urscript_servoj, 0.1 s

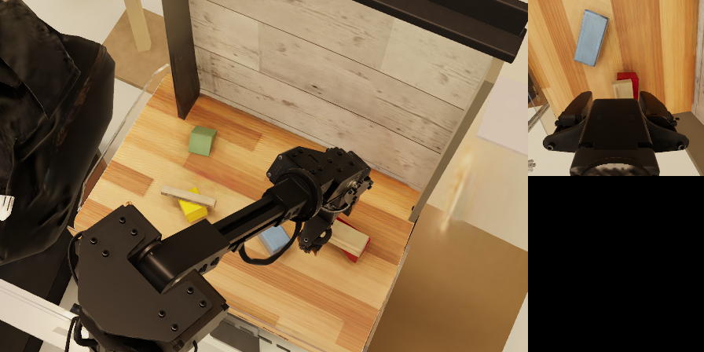R joints -21 14 24 1 52 -99, 289 -111 76, 1 0 -100, 98 -22 1, 51. Camera 9 -160 886, 35 16 -92, 42 -91 0
servoj([-0.3597, 0.2398, 0.4164, 0.0106, 0.9005, -1.7294])
rq_move(3)

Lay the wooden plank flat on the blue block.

servoj([-0.3868, 0.2644, 0.3776, 0.0114, 0.9135, -1.8074])
rq_move(0)
